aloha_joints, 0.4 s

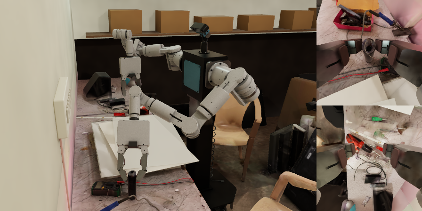R joints -14 37 53 -107 94 131 -39, 360 -440 186, 1 2 -100, 100 -2 1, 101. L joints -137 -88 139 -79 11 124 -99, 666 547 111, 26 66 -71, 93 -37 0, 38. Torso joints 169. Base. Camera 982 1631 876, -36 -87 -34, -93 38 0
[-2.397, -1.540, 2.433, -1.373, 0.186, 2.157, -1.726, 0.37, -0.241, 0.652, 0.920, -1.861, 1.648, 2.292, -0.682, 1.00, 0.169, 0.000, 0.000, 0.000]

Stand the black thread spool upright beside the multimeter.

[-2.406, -1.540, 2.431, -1.376, 0.186, 2.165, -1.720, 0.36, -0.241, 0.652, 0.920, -1.861, 1.648, 2.292, -0.682, 1.00, 0.169, 0.000, 0.000, 0.000]
